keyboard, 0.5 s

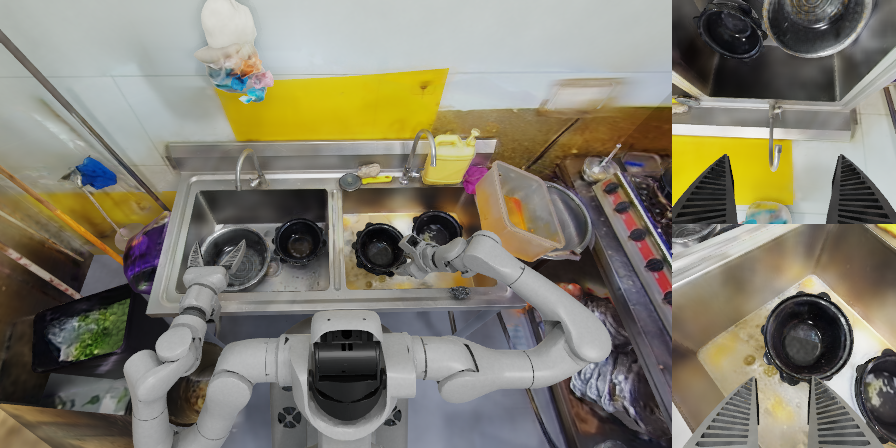R 225 1081 495, -27 90 36, 63 -12 77, 58. L -317 875 454, -1 37 93, -100 4 -2, 119. Camera 1339, 1 86 51, 100 -1 0

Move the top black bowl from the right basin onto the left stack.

R> a3 f3 w1 q1 l1 L> x1
